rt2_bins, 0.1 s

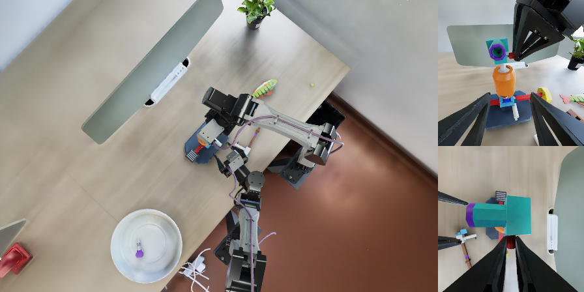R 371 -51 229, 24 42 -88, 97 0 26, 13. L 286 -19 191, 97 -17 -18, -18 -98 -1, 60. Camera 240 50 1176, 7 -7 -100, -75 -66 0

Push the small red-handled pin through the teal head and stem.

0 128 130 128 128 128 129 255 128 128 128 128 128 128 84
